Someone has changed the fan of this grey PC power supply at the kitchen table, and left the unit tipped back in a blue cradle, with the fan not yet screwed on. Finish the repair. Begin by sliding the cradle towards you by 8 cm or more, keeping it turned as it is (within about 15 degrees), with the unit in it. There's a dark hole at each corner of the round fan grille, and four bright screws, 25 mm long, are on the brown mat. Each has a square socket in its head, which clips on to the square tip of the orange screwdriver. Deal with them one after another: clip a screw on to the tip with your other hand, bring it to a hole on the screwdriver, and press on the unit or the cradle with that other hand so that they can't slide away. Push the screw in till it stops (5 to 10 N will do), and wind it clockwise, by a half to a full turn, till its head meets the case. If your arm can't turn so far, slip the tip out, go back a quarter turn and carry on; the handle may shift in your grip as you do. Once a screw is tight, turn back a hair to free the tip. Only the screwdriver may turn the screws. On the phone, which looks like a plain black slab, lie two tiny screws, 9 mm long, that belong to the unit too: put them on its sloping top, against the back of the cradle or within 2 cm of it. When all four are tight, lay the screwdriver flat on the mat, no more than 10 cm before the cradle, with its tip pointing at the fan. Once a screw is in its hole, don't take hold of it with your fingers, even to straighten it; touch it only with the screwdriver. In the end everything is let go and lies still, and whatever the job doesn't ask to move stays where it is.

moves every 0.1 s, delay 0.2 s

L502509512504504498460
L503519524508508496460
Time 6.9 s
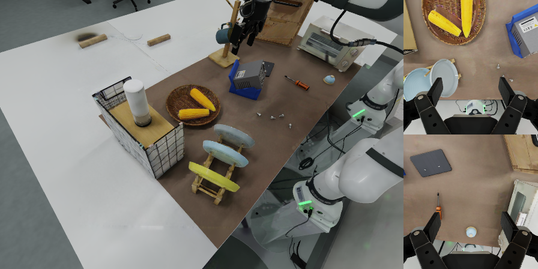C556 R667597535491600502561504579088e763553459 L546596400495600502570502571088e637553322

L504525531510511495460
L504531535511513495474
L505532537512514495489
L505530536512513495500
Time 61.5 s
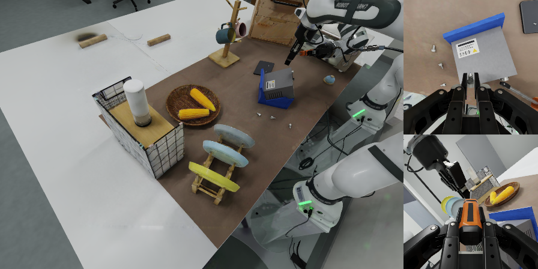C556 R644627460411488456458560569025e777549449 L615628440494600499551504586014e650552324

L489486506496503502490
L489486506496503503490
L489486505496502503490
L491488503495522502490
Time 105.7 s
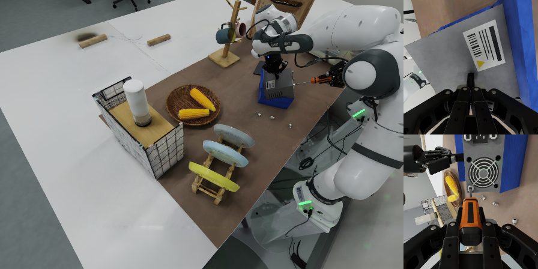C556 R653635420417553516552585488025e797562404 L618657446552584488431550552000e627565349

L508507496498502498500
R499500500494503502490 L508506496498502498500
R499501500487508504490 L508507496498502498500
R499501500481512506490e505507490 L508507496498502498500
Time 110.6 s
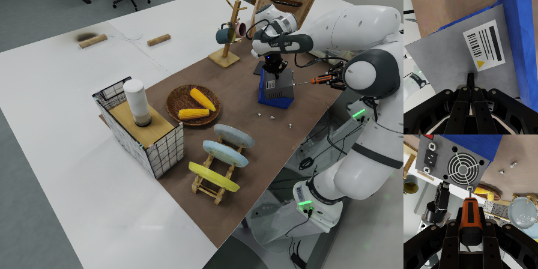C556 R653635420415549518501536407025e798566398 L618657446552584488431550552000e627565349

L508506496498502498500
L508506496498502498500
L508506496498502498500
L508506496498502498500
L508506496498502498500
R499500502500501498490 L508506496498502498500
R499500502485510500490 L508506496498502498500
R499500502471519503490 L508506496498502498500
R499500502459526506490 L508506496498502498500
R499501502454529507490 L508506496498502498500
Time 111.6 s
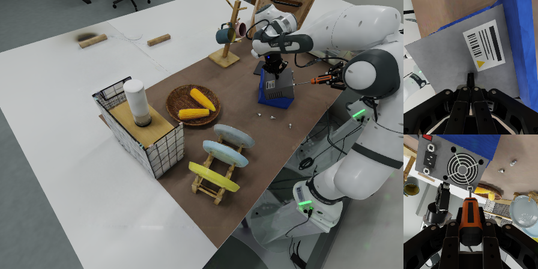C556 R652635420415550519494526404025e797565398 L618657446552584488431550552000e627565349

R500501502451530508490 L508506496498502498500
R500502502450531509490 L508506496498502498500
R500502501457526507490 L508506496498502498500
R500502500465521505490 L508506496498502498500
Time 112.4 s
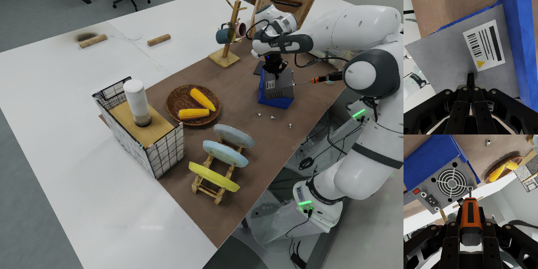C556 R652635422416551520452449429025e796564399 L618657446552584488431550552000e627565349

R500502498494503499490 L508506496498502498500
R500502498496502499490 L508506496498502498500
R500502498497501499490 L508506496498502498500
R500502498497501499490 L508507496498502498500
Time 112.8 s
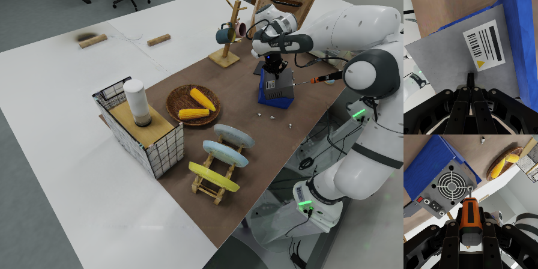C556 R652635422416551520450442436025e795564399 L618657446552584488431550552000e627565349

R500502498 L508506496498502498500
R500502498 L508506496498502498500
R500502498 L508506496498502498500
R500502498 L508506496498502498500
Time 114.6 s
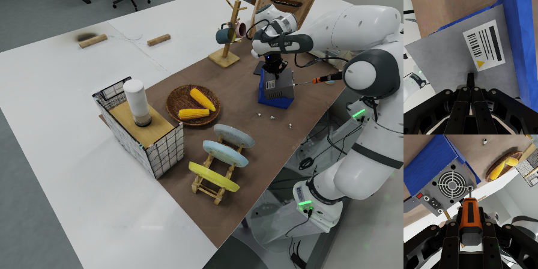C556 R654634421416551520452447430025e797564400 L618657446552584488431550552000e627565349

R510494498504499500490 L508506496498502498500
R509494499504499500490 L508506496498502498500
R506495500 L508506496498502498500
R504497502 L508506496498502498500
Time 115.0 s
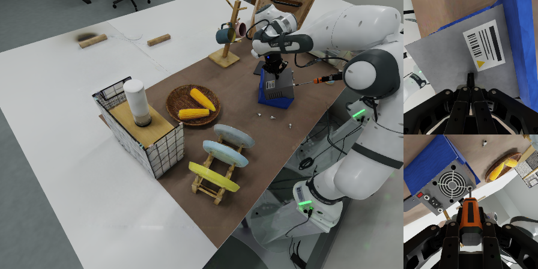C556 R656633420416551520452449428025e799564400 L618657446552584488431550552000e627565349

R501499502 L508506496498502498500
R500500502 L508506496498502498500
L508506496498502498500
L508506496498502498500
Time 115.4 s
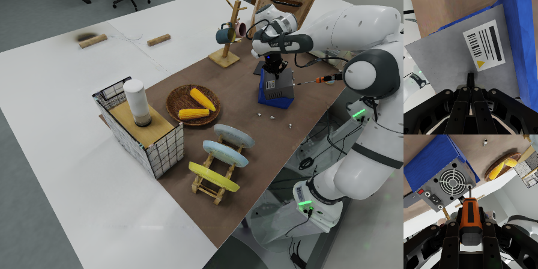C556 R657632420416550521453450427025e801565400 L618657446552584488431550552000e627565349

L508507496498502498500
L508507496498502498500
L508506496498502498500
L508506496498502498500
L508506496498502498500
L508506496498502498500
L508506496498502498500
L508506496498502498500
R499500500499500499490 L508506496498502498500
R499500500518488495490 L508506496498502498500
R499500499537476490490 L508506496498502498500
R500501497551467487490 L508507496498502498500
R502506492557463485490 L508506496498502498500
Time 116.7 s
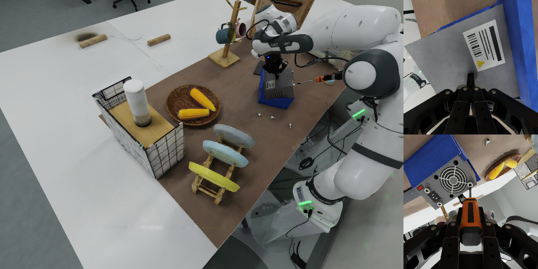C556 R656631422416549521458464417025e800565400 L618657446552584488431550552000e627565349

R504509490560461484490 L508506496498502498500
R505509490561460484490 L508506496498502498500
R506509491562459484490 L508507496498502498500
R506510492562459484490 L508506496498502498500
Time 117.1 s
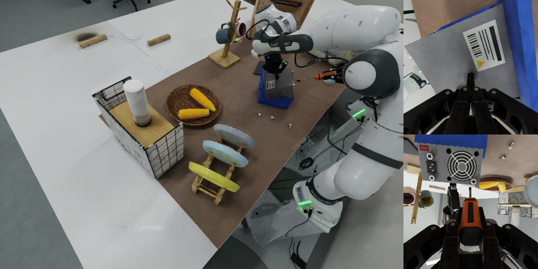C556 R655630421415549520492525403025e800563403 L618657446552584488431550552000e627565349

R506510493544471488490 L508506496498502498500
R505509495525483493490e501493513 L508506496498502498500
R504507497511492496490 L508506496498502498500
R504508497504496497490 L508507496498502498500
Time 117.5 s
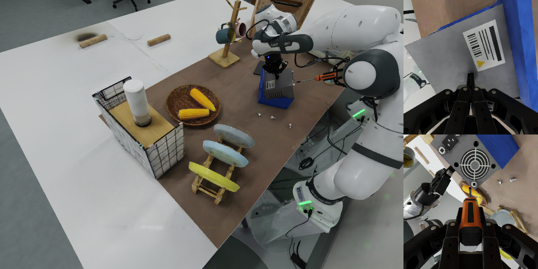C556 R655631420415550518526568432025e801561406 L618657446552584488431550552000e627565349

R504508497e501499502 L508507496498502498500
R503506497e502501498 L508506496498502498500
R501503497 L508507496498502498500
R498499496 L508506496498502498500
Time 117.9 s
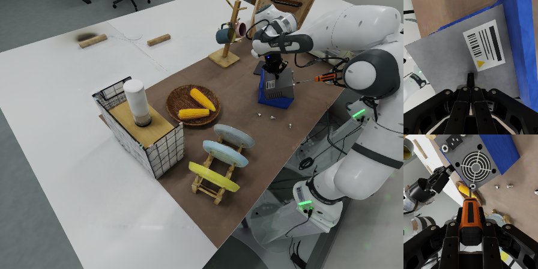C556 R656633421417552518529569434025e800561407 L618657446552584488431550552000e627565349

R497498496 L508506496498502498500
R497499496 L508507496498502498500
R498500495 L508506496498502498500
R498500495 L508506496498502498500
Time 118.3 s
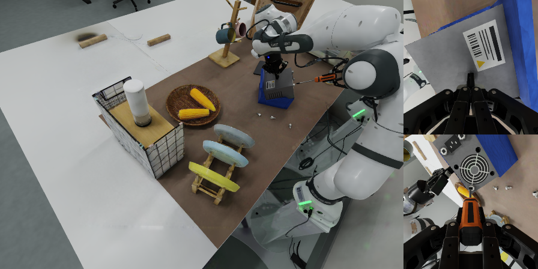C556 R656633421417552518529569434025e800561407 L618657446552584488431550552000e627565349

R498500496 L508506496498502498500
R499500498 L508506496498502498500
R499501499 L508507496498502498500
L508506496498502498500
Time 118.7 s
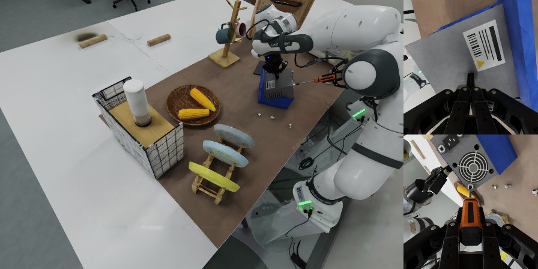C556 R655633420416552517530569433025e800561407 L618657446552584488431550552000e627565349

L508506496498502498500
L508507496498502498500
L508506496498502498500
L508506496498502498500
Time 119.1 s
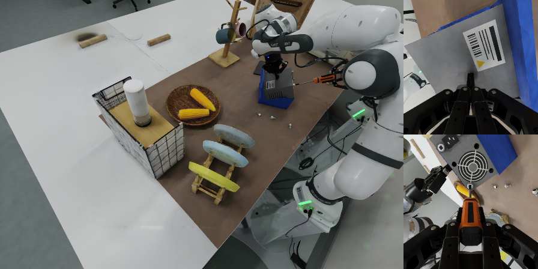C556 R655633419416552517530569434025e800561406 L618657446552584488431550552000e627565349

L508506496498502498500
L508507496498502498500
L508506496498502498500
L508506496498502498500
L508506496498502498500
L508506496498502498500
L508507496498502498500
L508506496498502498500
L508506496498502498500
L508506496498502498500
R501502501 L508506496498502498500
L508506496498502498500
R500501500 L508507496498502498500
L508506496498502498500
R499500500 L508506496498502498500
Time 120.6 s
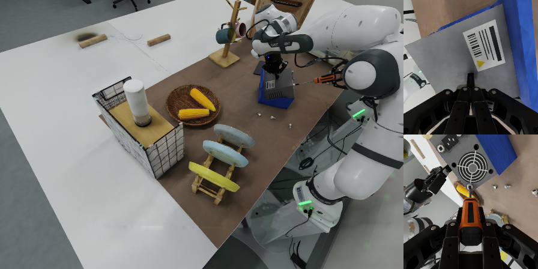C556 R655634420416552517530569434025e800562405 L618657446552584488431550552000e627565349

L508506496498502498500
L508506496498502498500
L508506496498502498500
L508506496498502498500
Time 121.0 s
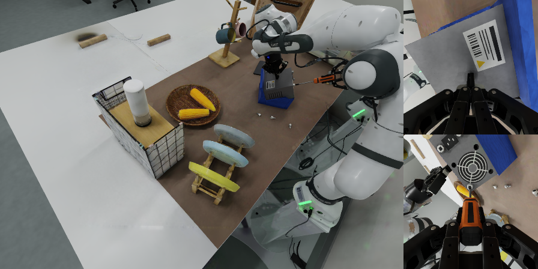C556 R655634420416552517529569434025e800562405 L618657446552584488431550552000e627565349

L508506496498502498500
L508506496498502498500
L508507496498502498500
L508506496498502498500
L508506496498502498500
L508506496498502498500
L508506496498502498500
L508506496498502498500
L508506496498502498500
L508506496498502498500
R499500500 L508506496498502498500
R498500500 L508507496498502498500
R498500501 L508506496498502498500
R498500501 L508506496498502498500
R498500500 L508506496498502498500
R497500500504498500490 L508506496498502498500
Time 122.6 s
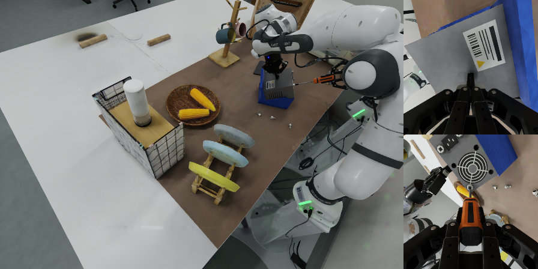C556 R655634420416552517529569434025e800562404 L618657446552584488431550552000e627565349

R497500500507496499490 L508506496498502498500
R496499500500500501490 L508506496498502498500
R496499501492505502490 L508506496498502498500
R497500501495503502490 L508507496498502498500
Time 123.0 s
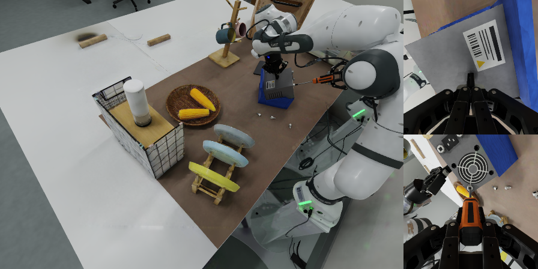C556 R654634420416552517530570435025e800563403 L618657446552584488431550552000e627565349

R497500500501499500490 L508506496498502498500
R498500500503498500490 L508507496498502498500
L508506496498502498500
L508506496498502498500
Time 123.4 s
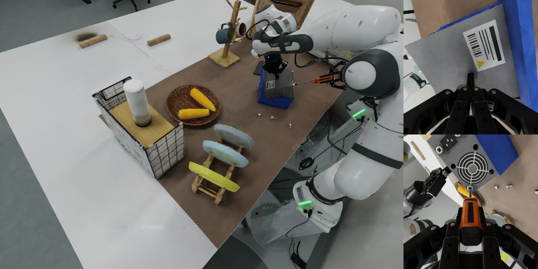C556 R653635420416552517528568432025e800564401 L618657446552584488431550552000e627565349

L508506496498502498500
L508506496498502498500
L508506496498502498500
L508506496498502498500
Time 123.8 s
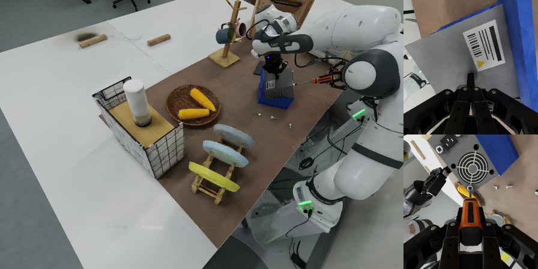C556 R653635420416551517528569433025e800564401 L618657446552584488431550552000e627565349

L508506496498502498500
L508507496498502498500
L508506496498502498500
L508506496498502498500
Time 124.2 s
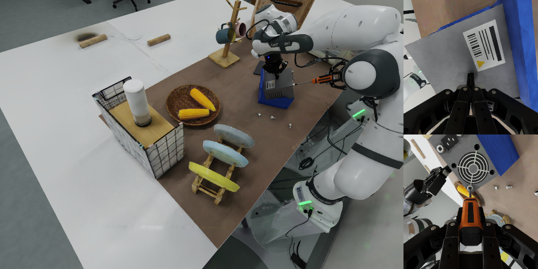C556 R653635420416551517529569434025e800565401 L618657446552584488431550552000e627565349

L508506496498502498500
L508506496498502498500
R498500500 L508506496498502498500
R497500500 L508507496498502498500
R496501500 L508507496498502498500
R496501500 L508506496498502498500
R497501500 L508506496498502498500
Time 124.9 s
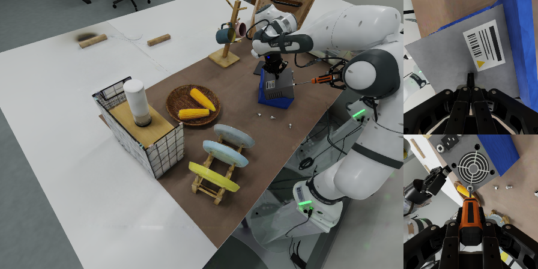C556 R653635420416552517529569434025e800565400 L618657446552584488431550552000e627565349

R498500499 L508506496498502498500
R498499500483512504490 L508507496498502498500
R498499500466523507490 L508506496498502498500
R498499501451532510490 L508506496498502498500
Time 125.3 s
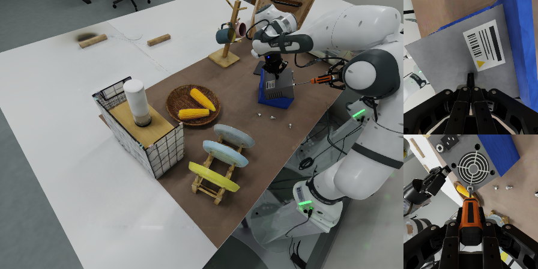C556 R652635420416551517528568432025e800565399 L618657446552584488431550552000e627565349

R498499501445536511490 L508506496498502498500
R498500501442538511490 L508507496498502498500
R499500501440539511490 L508506496498502498500
R499500501439539511490 L508506496498502498500
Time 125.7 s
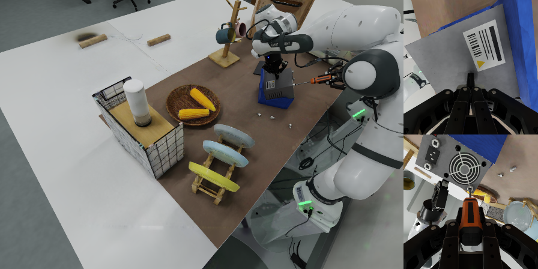C556 R652635421416551518497528404025e798565399 L618657446552584488431550552000e627565349

R499501501438539511490 L508506496498502498500
R500501500449532509490 L508506496498502498500
R500501500459525506490 L508506496498502498500
R500502499466521505490 L508506496498502498500
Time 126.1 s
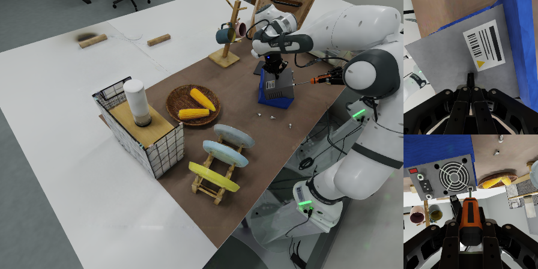C556 R652635421416550519463472411025e796565399 L618657446552584488431550551000e627565349

R500502498468520504490 L508506496498502498500
R500502498475515503490 L508506496498502498500
R500502498482511501490 L508506496498502498500
R500502498486508500490 L508506496498502498500
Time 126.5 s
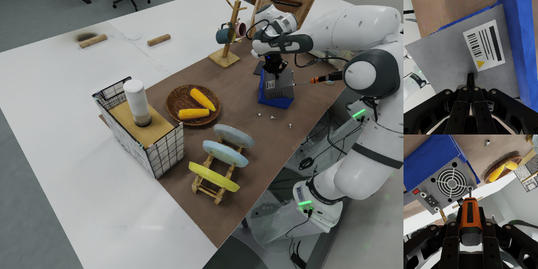C556 R652635422416551520453450427025e796564399 L618657446552584488431550551000e627565349

R500502497488506500490 L508506496498502498500
R500502497489506500490 L508506496498502498500
R500502497490506500490 L508506496498502498500
R500502497492504499490 L508506496498502498500
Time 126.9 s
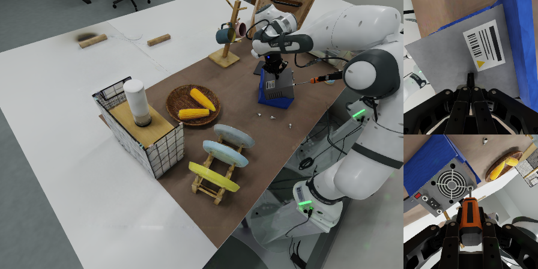C556 R652635422416551520451446431025e795564399 L618657446552584488431550551000e627565349

R500502497494503499490 L508507496498502498500
R500502497496501499490 L508507496498502498500
R500502497497501499490 L508506496498502498500
R500502497 L508507496498502498500
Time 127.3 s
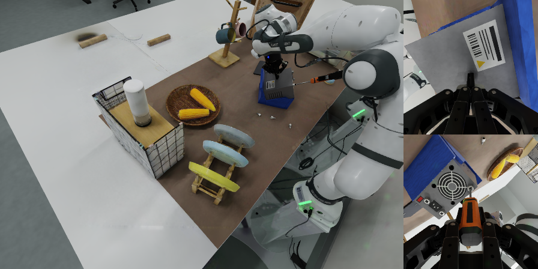C556 R652635422417552520449442436026e795564400 L618657446552584488431550551000e627565349

R500502498 L508507496498502498500
R501502498 L508507496498502498500
R501502498 L508507496498502498500
R501502498 L508507496498502498500
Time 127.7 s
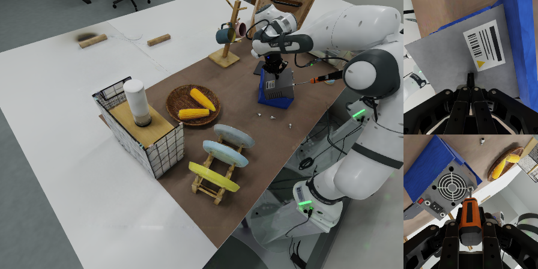C556 R652635422417553520448442437026e794563401 L618657446552584488431550551000e627565349

R501502498 L508507496498502498500
R500501498508496499490 L508507496498502498500
R500501498515493499490 L508507496498502498500
R500500498521489497490 L508507496498502498500
R500500498526485496490 L508506496498502498500
R500500499529483495490 L508506496498502498500
R499498501531482495490 L508506496498502498500
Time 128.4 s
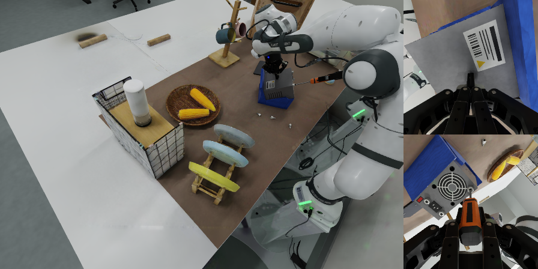C556 R652635421417553520450448431026e794563400 L618657446552584488431550551000e627565349

R499497502525486497490 L508506496498502498500
R499497502519489498490 L508506496498502498500
R499497502508496501490 L508506496498502498500
R499497503501501502490 L508506496498502498500
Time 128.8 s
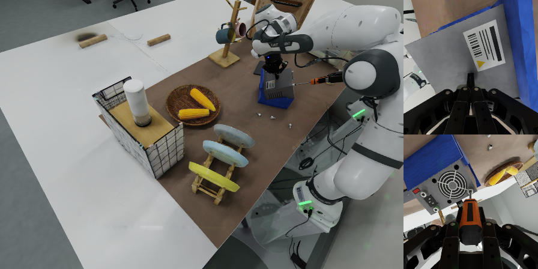C556 R652636420417553520455460420025e794564400 L618657446552584488431550551000e627565349

R502495502 L508506496498502498500
R505493501503500502490 L508506496498502498500
R510490501505498501490 L508506496498502498500
R515487500506497501490e521500507 L508506496498502498500
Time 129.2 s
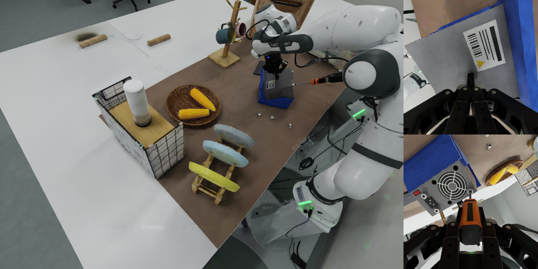C556 R652636420417553520453456423025e795563400 L618657446552584488431550551000e627565349

R515487499507497501490 L508507496498502498500
R512489500508497501490 L508506496498502498500
R509491501509497501490 L508506496498502498500
R506492506509497500490e511502501 L508506496498502498500
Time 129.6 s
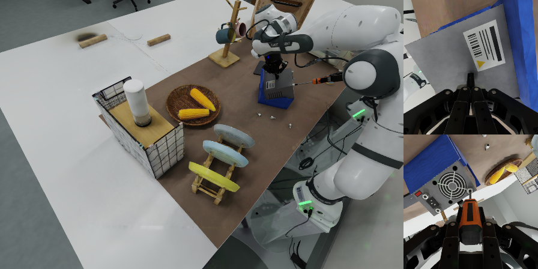C556 R654634418417553519454453425025e796563401 L618657446552584488431550551000e627565349

R506492509510497500490e510502500 L508506496498502498500
R506494509510497500490 L508506496498502498500
R506496506508498500490 L508506496498502498500
R504496505506499500490 L508507496498502498500
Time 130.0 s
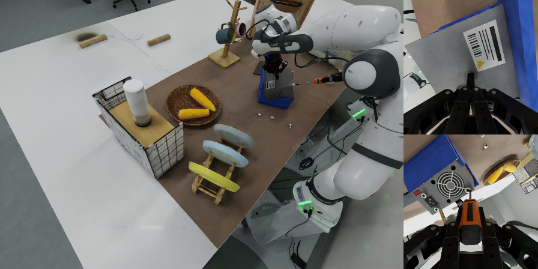C556 R655633419417552519454456423025e797563402 L618657446552584488431550551000e627565349

R502495504504499501490 L508506496498502498500
R501495502 L508506496498502498500
R500496501 L508506496498502498500
R500498500 L508506496498502498500
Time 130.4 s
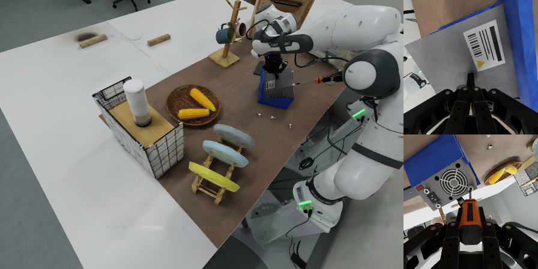C556 R656633420417552521455460420025e799563402 L618657446552584488431550551000e627565349

L508506496498502498500
L508506496498502498500
L508506496498502498500
R498501499 L508506496498502498500
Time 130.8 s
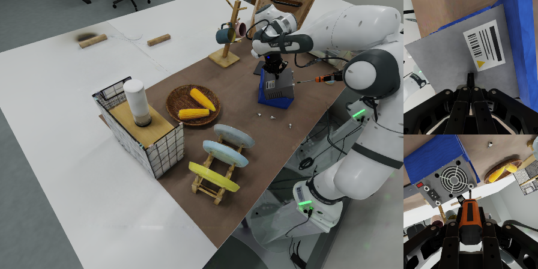C556 R656632420416551521455460420025e800564401 L618657446552584488431550551000e627565349

R498501499 L508507496498502498500
R498501499 L508507496498502498500
R498501499 L508506496498502498500
L508506496498502498500
L508506496498502498500
L508506496498502498500
L508506496498502498500
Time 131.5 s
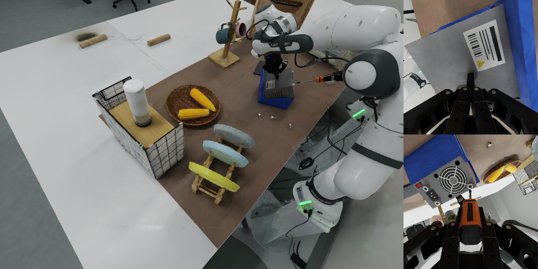C556 R656632420416551521456460420025e800564401 L618657446552584488431550551000e628565348

L508507496498502498500
L500494497499501499500
L492481498499500500500
L491478498
L491467488500499503530
L493458478501498506530
L494461477500498506528
R498497506499496503490 L500465466500497507516
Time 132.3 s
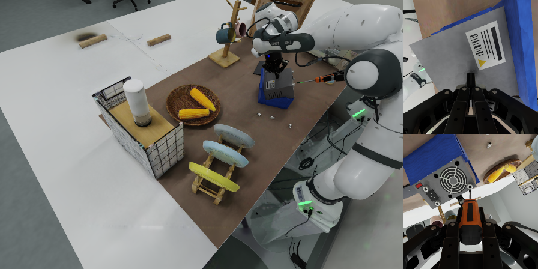C556 R656632420416551521456460420025e800564401 L617653445551585489429549551014e629563346

R496493511499492507490 L505471457499497508500
R497489516499490510490 L508476452499496509500
R499489521501488512490 L509481449500496511500
R501489522503486513490e536534473 L509485447501495513500
